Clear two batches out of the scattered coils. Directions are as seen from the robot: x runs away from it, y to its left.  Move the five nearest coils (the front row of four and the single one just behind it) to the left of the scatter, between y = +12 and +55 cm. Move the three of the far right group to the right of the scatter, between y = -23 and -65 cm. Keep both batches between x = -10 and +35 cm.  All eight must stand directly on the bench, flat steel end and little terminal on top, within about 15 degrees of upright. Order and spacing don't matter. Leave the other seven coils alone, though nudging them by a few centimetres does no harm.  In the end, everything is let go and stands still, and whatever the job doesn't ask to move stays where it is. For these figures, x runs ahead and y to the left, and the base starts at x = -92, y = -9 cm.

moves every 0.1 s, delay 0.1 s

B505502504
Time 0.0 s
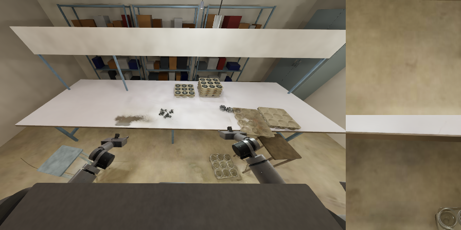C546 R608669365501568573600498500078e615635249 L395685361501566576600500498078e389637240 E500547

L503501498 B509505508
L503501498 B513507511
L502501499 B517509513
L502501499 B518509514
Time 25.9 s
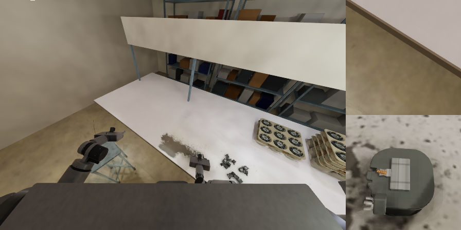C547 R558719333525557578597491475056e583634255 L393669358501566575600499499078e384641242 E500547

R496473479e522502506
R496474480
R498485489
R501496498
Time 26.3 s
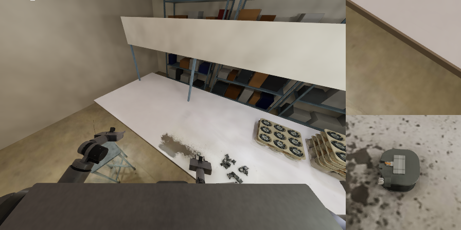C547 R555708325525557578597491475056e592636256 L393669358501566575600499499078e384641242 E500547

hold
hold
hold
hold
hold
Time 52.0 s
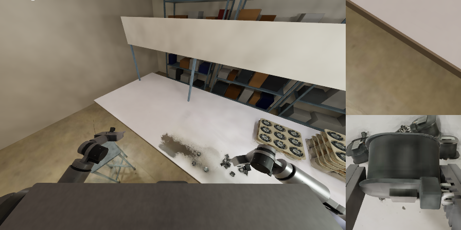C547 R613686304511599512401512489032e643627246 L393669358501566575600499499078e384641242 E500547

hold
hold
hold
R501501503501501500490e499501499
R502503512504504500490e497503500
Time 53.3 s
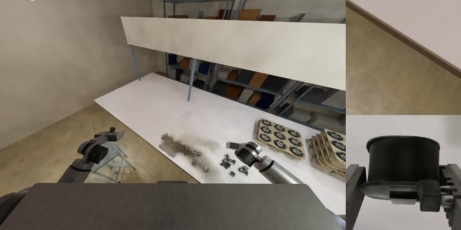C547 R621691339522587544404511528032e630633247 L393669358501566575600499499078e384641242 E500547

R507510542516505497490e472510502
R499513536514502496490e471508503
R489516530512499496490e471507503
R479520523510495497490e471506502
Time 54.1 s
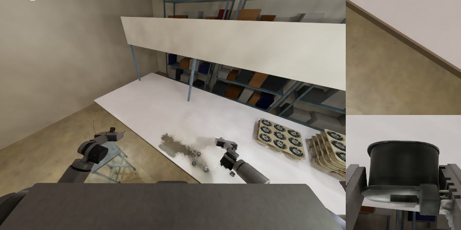C547 R612705362525567570404507528031e608639249 L393669358501566575600499499078e384641242 E500547

R454526495500489503490e481501500
R459522493499491503490e485500500
R468516493499492502490e489500500
R482509496499495501490e493500500
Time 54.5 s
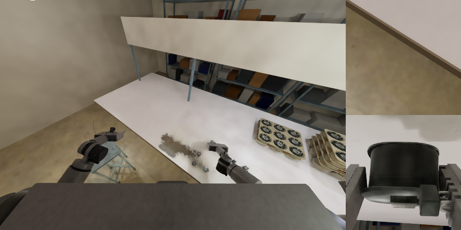C547 R594716360511568572401503513031e600639250 L393669358501566575600499499078e384641242 E500547

R494504498e497500500
hold
hold
hold
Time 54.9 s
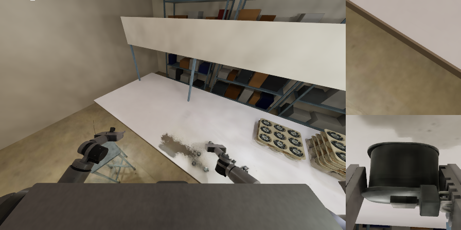C547 R590719359508569572400502508031e598639250 L393669358501566575600499499078e384641242 E500547

hold
R499504499496501501490
R499508499492501501490
R499510499491501501490
R499509499491500501490
R500508499493500501490
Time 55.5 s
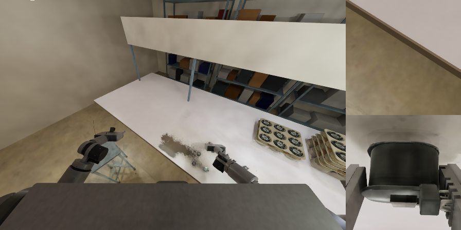C547 R590721359508575566400502509031e597638253 L393669358501566575600499499078e384641242 E500547

R500506499494501501490
R499505499495501500490
R499503500497501500490e505497509
R500503499e507498506
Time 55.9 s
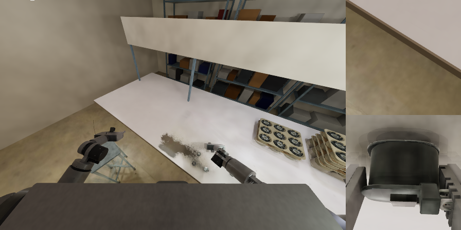C547 R588724359507581558400502509031e597637258 L393669358501566575600499499078e384641242 E500547

R502502499498499500490
R500501499498500500525
R500501500500501500525
R500501500500500500517
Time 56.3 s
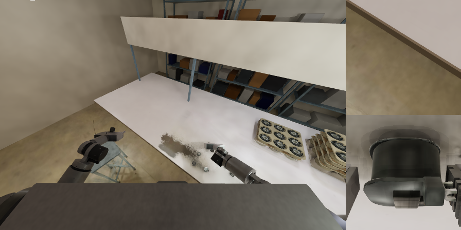C547 R588724359507582557400502508038e598636260 L393669358501566575600499499078e384641242 E500547

hold
hold
hold
R500492494
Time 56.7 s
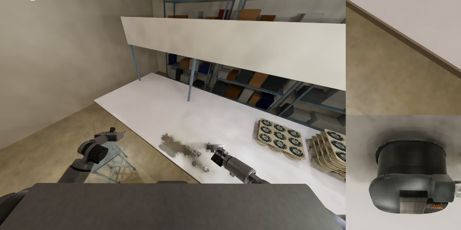C547 R589725358507582556400503509056e598636259 L393669358501566575600499499078e384641242 E500547

R499484489
R498478482
R499474479
R498467474499508500500
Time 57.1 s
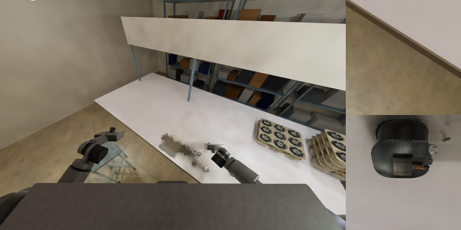C547 R587717354507582557400503508056e600638252 L393669358501566575600499499078e384641242 E500547

R498460470500517500500e493504475
R498476481500511500500e497502487
R500495494
hold
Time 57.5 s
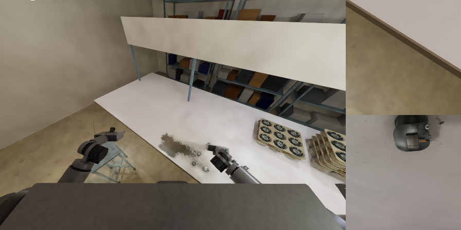C547 R586705345515582555403502523056e599640244 L393669358501566575600499499078e384641242 E500547

hold
hold
R501503496500501500500e500501497
R506507486499505500500e500501491
R512512473498510500500e500502482
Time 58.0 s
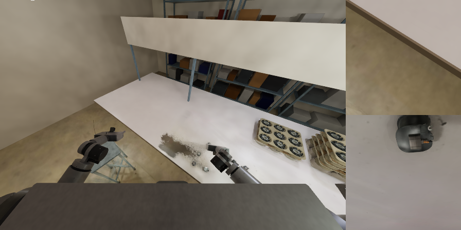C547 R587705344515582555403502523056e599640244 L393669358501566575600499499078e384641242 E500547

R516515460498515500500e500502474
R520516450499519500500e500501467
R523515444499520500500e500500463
R524513440500521499500e500498461
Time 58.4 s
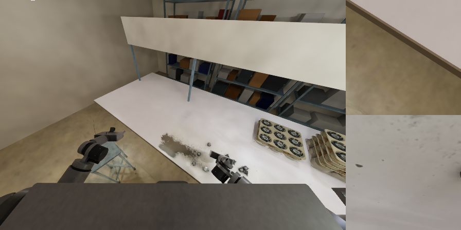C547 R595712326528584547412502548056e599640232 L393669358501566575600499499078e384641242 E500547

R524509440501521499500e500496461
R523504443502520498500e500494463
R520501448503518498500e500493467
R516499456503515498500e500493472
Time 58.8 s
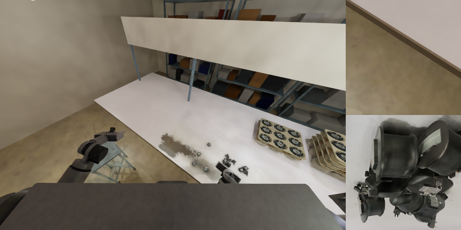C547 R605715302542582538431501573056e599638217 L393669358501566575600499499078e384641242 E500547

R513498467502511498500e500494479
R508498481501506498500e500496488
R503499492e500499495
hold
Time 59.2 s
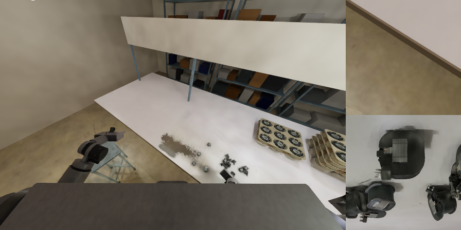C547 R609714290549580534442501582056e599636209 L393669358501566575600499499078e384641242 E500547

hold
hold
hold
R503504502500501501491
R506508504500501501491
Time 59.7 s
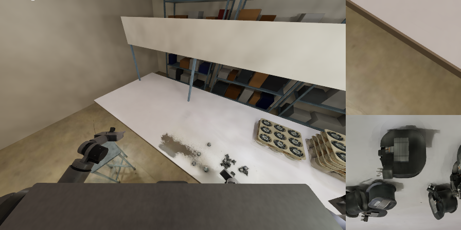C547 R610714290550580534442501582056e599636209 L393669358501566575600499499078e384641242 E500547

R507509505
R507509505499500501500
R507509505e513503509
R507509505e514503509
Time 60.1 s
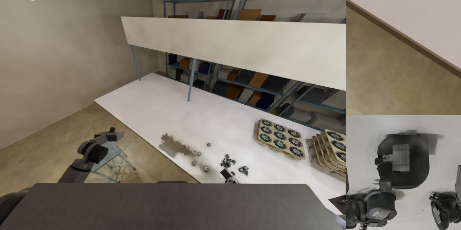C547 R612718291548581533443500582047e601637211 L393669358501566575600499499078e384641242 E500547

R508509504499500501500
R508509504
R507509505
R506509505
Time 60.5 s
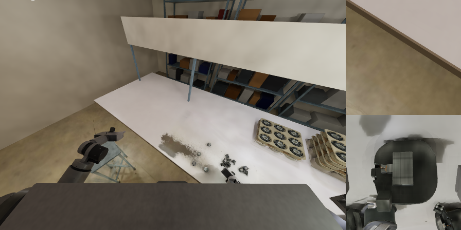C547 R615721293548582533443501582047e604638214 L393669358501566575600499499078e384641242 E500547

R505508503
R503506502
R502504502
R502503502
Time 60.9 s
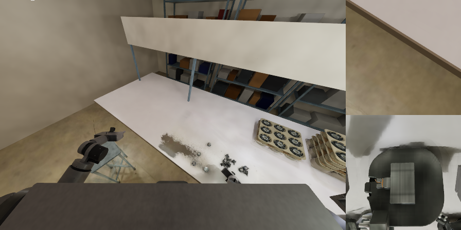C547 R617724294548582533443501582047e605638216 L393669358501566575600499499078e384641242 E500547

R502502501
hold
R500501501500500501460
R500501500500500501460
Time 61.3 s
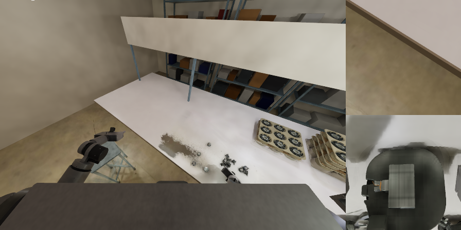C547 R617725295548582533443501582047e606638217 L393669358501566575600499499078e384641242 E500547

R500500500500500500468
R500500500500500500468
R500500500500500500468
R500491500
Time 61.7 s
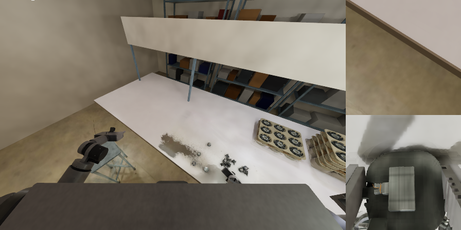C547 R617725295547582533443500582032e606638216 L393669358501566575600499499078e384641242 E500547

R500481500
R500472499
R500467499
R493464504497503508490e502500501
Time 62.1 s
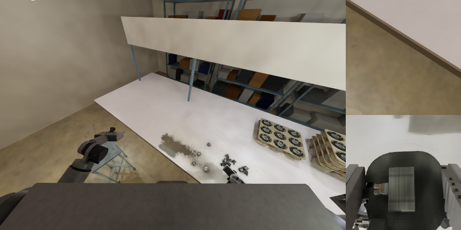C547 R617716296547582533443500582032e606638215 L393669358501566575600499499078e384641242 E500547

R485462509495505515490e499504513
R476461516495506517490
R471461520494506517490
R469461522494506518490
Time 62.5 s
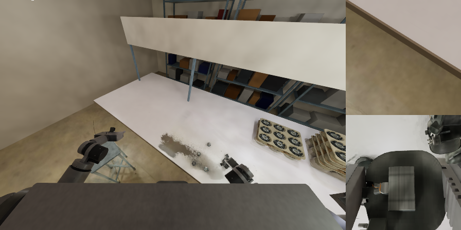C547 R612702298535590525448497585032e605639219 L393669358501566575600499499078e384641242 E500547

R468460522494506518490
R468460522494506517490e491499557
R468459522495506517490e495494558
R483476514497503510490
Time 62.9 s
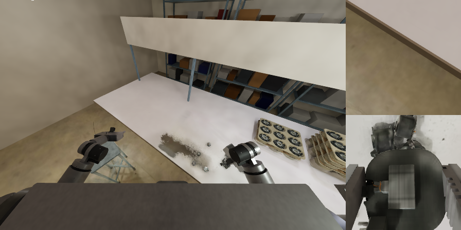C547 R597683308509599512459492591032e598640242 L393669358501566575600499499078e384641242 E500547

R495493505
hold
hold
hold
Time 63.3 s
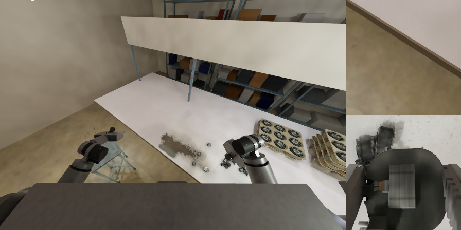C547 R595679311503599511461491591032e597639249 L393669358501566575600499499078e384641242 E500547

R502503500e501500500
R507509502498501501490e502500502
R514517504495503502490e503500507
R518525505493505504490e504499510
R519531504492506507490e505499512
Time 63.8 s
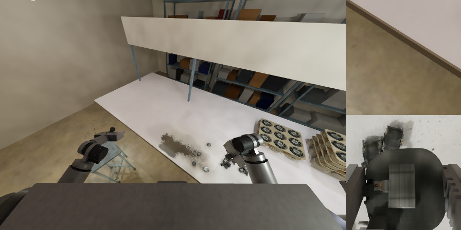C547 R597683311502600507463494593032e598639250 L393669358501566575600499499078e384641242 E500547

R517536502491507511490e505498514
R511539500491508514490e505498516
R501539498491509517490e505497516
R490536497492509519490e505497517
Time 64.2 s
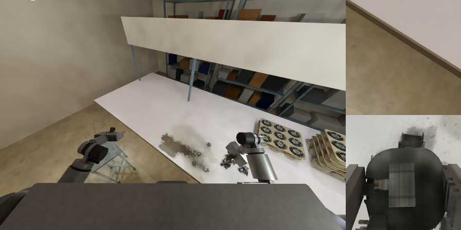C547 R604698312487599494472502596032e600638256 L393669358501566575600499499078e384641242 E500547

R480532499494508521490e503496516
R470526501497508523490e502496516
R463519503498508522490e501496514
R461512505499507520490e501496513
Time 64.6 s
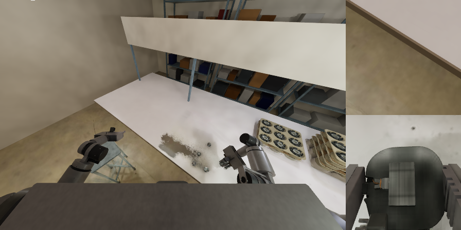C547 R594713310452587488484504599032e601637263 L393669358501566575600499499078e384641242 E500547

R464505508500506518490e501496512
R471501507501504514490e501497509
R483499505501503508490e500498505
R494499502e500500502
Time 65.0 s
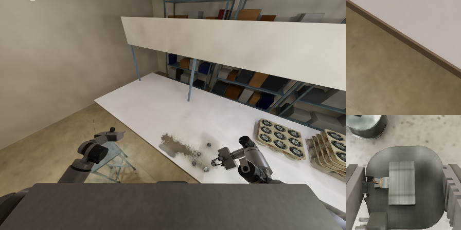C547 R581715313433574492490501600032e602635267 L393669358501566575600499499078e384641242 E500547

hold
hold
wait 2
R500504500
R500508500
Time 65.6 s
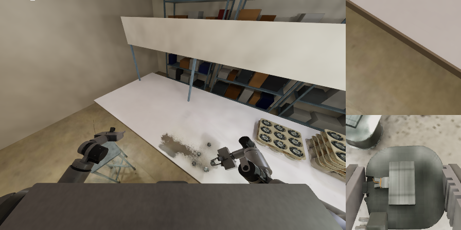C547 R580716313432573493491501600032e602635267 L393669358501566575600499499078e384641242 E500547

R500509501
R500509501
R501509500
R501509500
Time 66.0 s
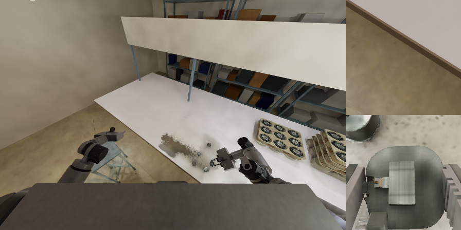C547 R579719313432573493491501600032e604635269 L393669358501566575600499499078e384641242 E500547

R500507501
R500506501
R501505500
R501504500
